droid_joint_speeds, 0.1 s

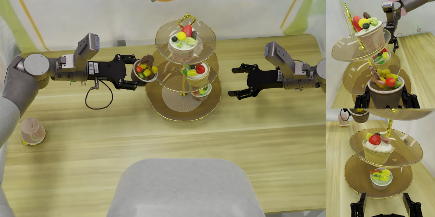R joints 60 45 -70 -44 49 -16 66, 569 -224 108, 29 85 -44, 95 -29 8, 70. L joints -81 27 115 -43 -87 -31 -64, 565 40 184, 6 -97 -24, -99 -2 -16, 56. Camera -79 27 1047, 52 -4 -85, -7 -100 0

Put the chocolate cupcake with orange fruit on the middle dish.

[0.00, 0.00, 0.00, 0.00, 0.00, 0.00, 0.00, 0.00, 0.18, -0.05, -0.16, 0.05, -0.39, 0.32, 0.16, 0.78]
